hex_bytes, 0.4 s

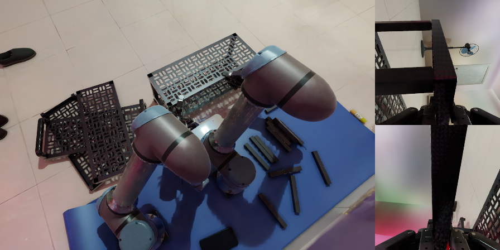R 185 781 603, -92 -7 38, -5 100 6, 22. L -30 782 470, 11 -6 99, 5 -100 -7, 22. Camera 1003, 0 92 40, 100 0 0

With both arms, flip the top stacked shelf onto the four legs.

80180A7FF800800800FFF8088007FB7F98027FBFFF
